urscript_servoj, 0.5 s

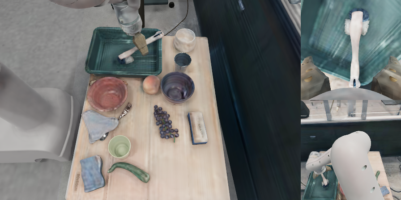R joints 31 42 40 95 -38 52 -121, 524 240 103, 11 6 -99, -49 87 0, 159. Camera 566 -383 768, 2 45 -89, 100 -3 1
servoj([0.5404, 0.7267, 0.6944, 1.6501, -0.6712, 0.9137, -2.1080])
rq_move(0)

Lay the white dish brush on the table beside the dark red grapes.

servoj([0.5574, 0.7361, 0.6883, 1.6464, -0.6780, 0.9146, -2.1031])
rq_move(64)
